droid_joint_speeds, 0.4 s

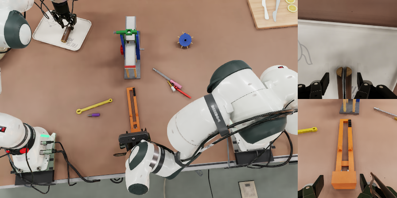R joints 101 36 6 -112 -57 118 144, -5 36 38, 71 4 -70, 5 -100 0, 71. L joints -17 52 6 -75 -3 112 7, 651 386 31, -25 8 -96, -32 -95 0, 56. Camera -210 -24 1088, 33 -2 -94, -9 -100 -1

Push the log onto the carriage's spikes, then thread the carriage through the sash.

[0.00, 0.00, 0.00, 0.00, 0.00, 0.00, 0.00, 0.21, 0.00, 0.01, 0.00, 0.00, 0.00, 0.01, 0.00, 0.37]
